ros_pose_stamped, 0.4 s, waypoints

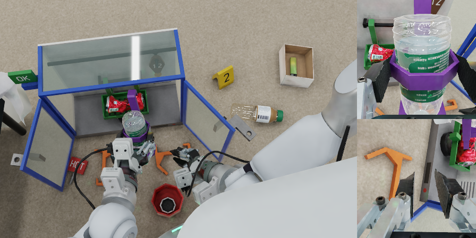R 373 8 134, 60 44 -67, 73 6 68, 25. L 438 93 247, 85 -31 -43, -28 -95 14, 70. Camera 103 66 1172, 34 -9 -94, -25 -97 0
right_pose: {position: {x: 0.3730, y: 0.0077, z: 0.1343}, orientation: {x: 0.565, y: 0.719, z: 0.390, w: 0.109}}
right_gripper: {position: 0.0252}
left_pose: {position: {x: 0.4381, y: 0.0934, z: 0.2471}, orientation: {x: 0.842, y: -0.084, z: 0.515, w: 0.136}}
left_gripper: {position: 0.0703}

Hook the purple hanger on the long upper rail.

right_pose: {position: {x: 0.3921, y: 0.0257, z: 0.0987}, orientation: {x: 0.696, y: 0.698, z: 0.159, w: 0.049}}
right_gripper: {position: 0.0524}
left_pose: {position: {x: 0.5268, y: 0.1793, z: 0.2395}, orientation: {x: 0.783, y: -0.061, z: 0.614, w: 0.072}}
left_gripper: {position: 0.0291}
